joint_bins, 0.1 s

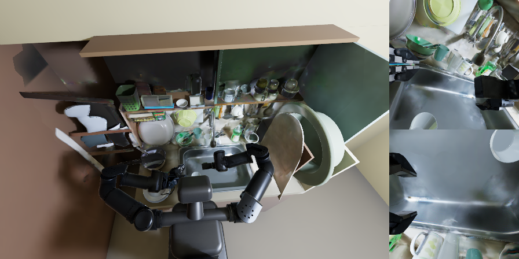R joints -100 -44 121 -129 -63 72 -18, 436 -215 192, 54 -10 -83, 84 7 54, 62. L joints 83 123 53 -149 49 38 48, 379 68 284, 78 -51 -36, -56 -32 -77, 4. Camera -126 0 1343, 63 -3 -78, -7 -100 -1

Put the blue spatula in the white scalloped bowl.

128 128 128 128 128 128 128 150 121 118 113 122 114 125 122 0
